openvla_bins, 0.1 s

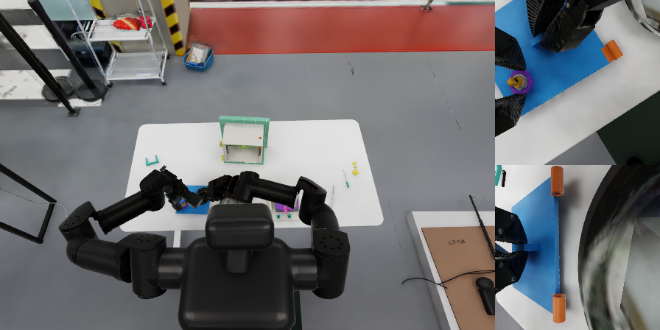R -237 155 1321, -71 32 63, -4 87 -49, 8. L -293 181 1309, 0 48 88, -54 74 -40, 29. Camera 1256, -1 -49 -87

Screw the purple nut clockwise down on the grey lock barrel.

128 128 128 128 128 128 0 128 128 128 128 139 148 0
